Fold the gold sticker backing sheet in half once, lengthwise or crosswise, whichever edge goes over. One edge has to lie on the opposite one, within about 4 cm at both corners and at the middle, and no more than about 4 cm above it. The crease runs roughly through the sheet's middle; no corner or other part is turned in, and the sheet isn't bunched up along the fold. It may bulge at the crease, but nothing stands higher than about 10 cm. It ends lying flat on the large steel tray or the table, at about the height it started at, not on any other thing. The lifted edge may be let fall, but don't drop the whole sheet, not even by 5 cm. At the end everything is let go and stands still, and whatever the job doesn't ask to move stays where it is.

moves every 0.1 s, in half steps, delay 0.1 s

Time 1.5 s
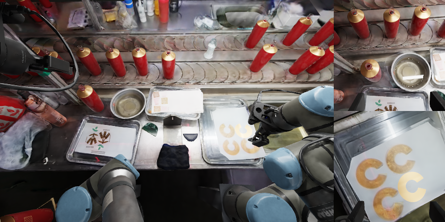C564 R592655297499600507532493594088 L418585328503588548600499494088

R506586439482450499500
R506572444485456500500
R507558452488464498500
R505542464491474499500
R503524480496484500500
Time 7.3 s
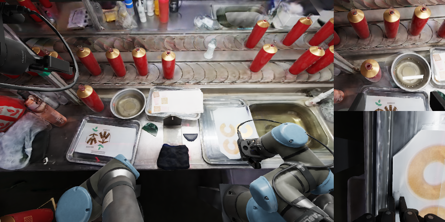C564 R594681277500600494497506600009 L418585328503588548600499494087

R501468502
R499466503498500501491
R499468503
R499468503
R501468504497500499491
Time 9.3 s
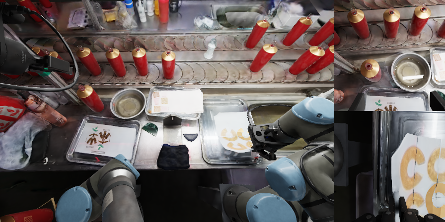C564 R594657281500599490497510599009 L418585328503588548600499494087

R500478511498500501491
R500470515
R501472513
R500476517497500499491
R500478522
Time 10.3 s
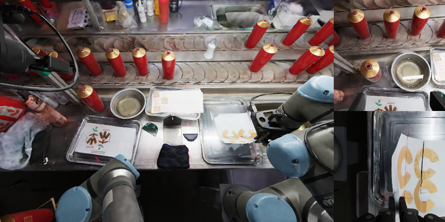C564 R594648290500599487497513599009 L418585328503588548600499494087

R499496530
R499498530
R500502532498500501491
R501504534
R500504532
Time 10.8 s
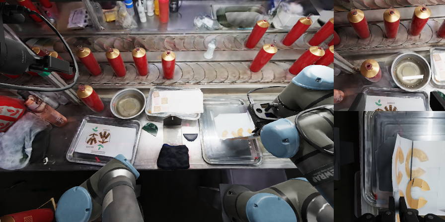C564 R594647298501599485497515599009 L418585328503588548600499494087

R499504530
R500506532498500501491
R500508532
R499510530496500500491
R499512530
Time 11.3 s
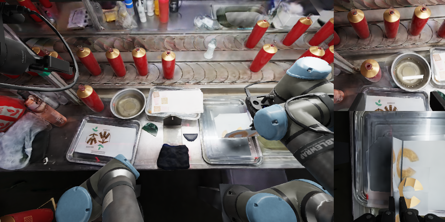C564 R593649304500599484497516599009 L418585328503588548600499494087

R499514530
R501514530
R500514528
R500516528498500501491
R500518528
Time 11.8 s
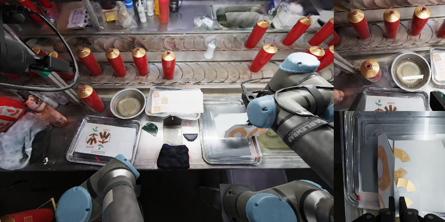C564 R593652311501599483497517599009 L418585328503588548600499494087

R500520528
R500518526497500499491
R501520523
R501522523
R501524523
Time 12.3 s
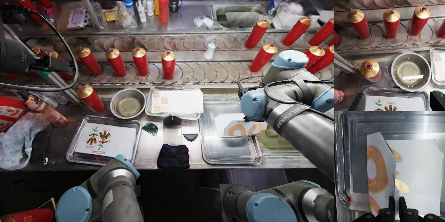C564 R593657317501598481497519598009 L418585328503588548600499494087

R501524523498500501491
R501524523
R500526522
R500526522498500501491
R499524520
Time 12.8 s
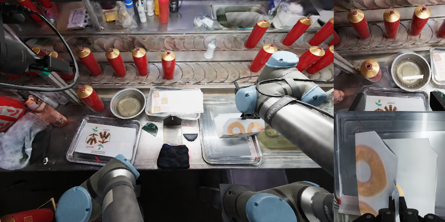C564 R593662322501598481497519598009 L418585328503588548600499494087

R499526520
R499526518497500499491
R501528519
R501526519
R501528519
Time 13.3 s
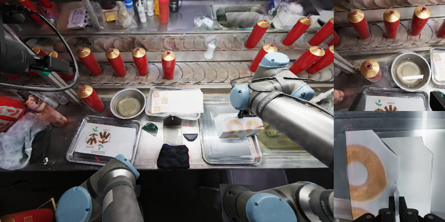C564 R593668326501598479497521598009 L418585328503588548600499494087

R501528519498500501491
R501528519
R500526517
R499526518497500499491
R499526520
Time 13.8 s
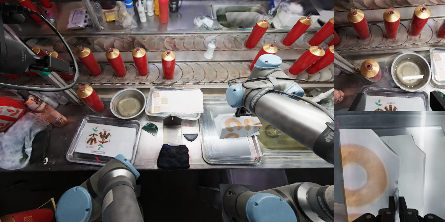C564 R593674330501598478497522597009 L418585328503588548600499494087

R500528522
R501526519498500501491
R503518512
R501514513
R499514513
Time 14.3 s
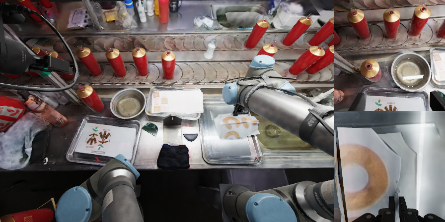C564 R593678333501597476497524597009 L418585328503588548600499494087

R500516517
R500514515498500501491
R502512514
R501512513
R502510510
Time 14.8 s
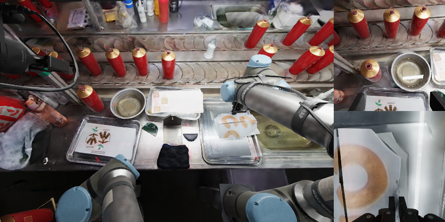C564 R593681337501597476497524597009 L418585328503588548600499494087

R500508511
R500506511
R500506511
R501506508497500499491
R501506508
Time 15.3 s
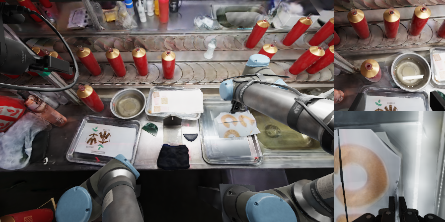C564 R593683339501597475497525597009 L418585328503588548600499494087

R501504508
R500504506
R500504506
R501504504
R500504506
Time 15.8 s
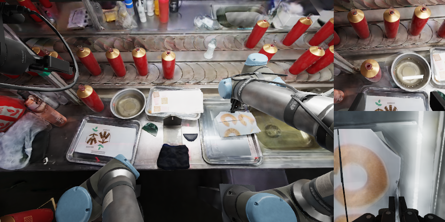C564 R593683341501597475497525597009 L418585328503588548600499494087

R502504506
R500504506
R500504506
R500504506
R500504506
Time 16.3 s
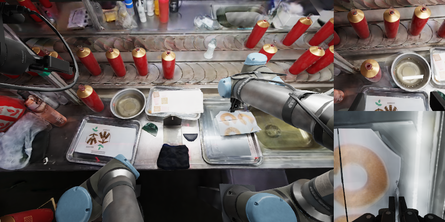C564 R593684342501597475497525597009 L418585328503588548600499494087

R502504506
R501504504
R502504506
R500502504
hold
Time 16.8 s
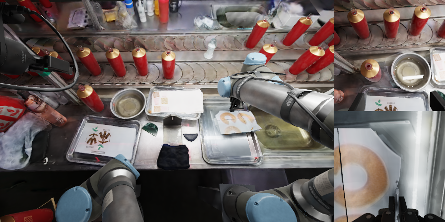C564 R593684343501597475497525597009 L418585328503588548600499494087

hold
hold
hold
R502490499498500501531
R502476499498500501531
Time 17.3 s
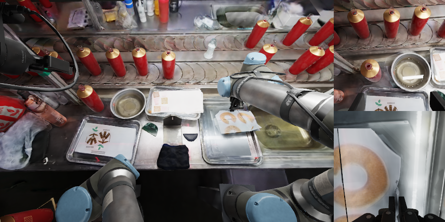C564 R593684343501597474497526597009 L418585328503588548600499494087

R504466499500500500531
R503468501502500499520
R504470500500500500508
R505470502
R507466501
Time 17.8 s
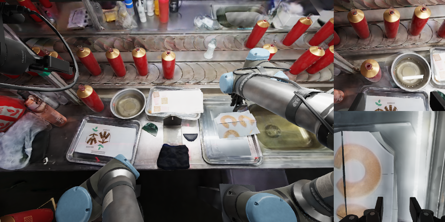C564 R594678343501596473497527596040 L418585328503588548600499494087

R507470501
R509470501
R511468500
R511466500
R509470501
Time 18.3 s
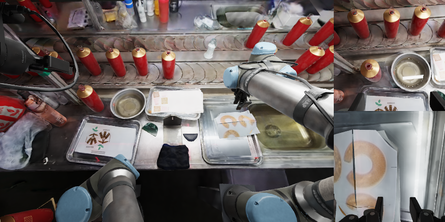C564 R596671343501596473497527596040 L418585328503588548600499494087

R512472502
R513470501
R517468500
R513472501
R515474500
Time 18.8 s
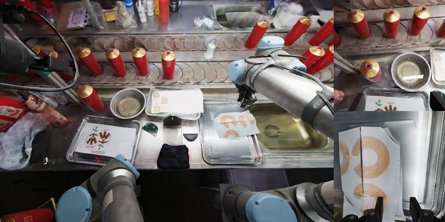C564 R598665343501596473497527596040 L418585328503588548600499494087

R516472502
R520470501
R516474502
R509484501
R503492501
